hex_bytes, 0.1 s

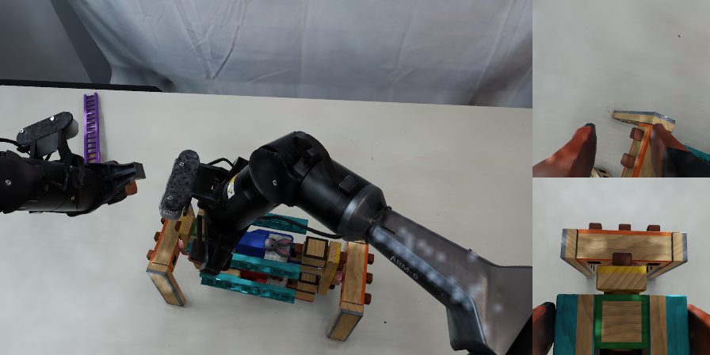R -85 536 271, -48 87 11, 21 -1 98, 79. L -219 518 323, 23 85 48, 93 -33 14, 35. Camera 758, 0 83 55, 100 0 0

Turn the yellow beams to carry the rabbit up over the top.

8058058028008008009B8800800800800800800A64
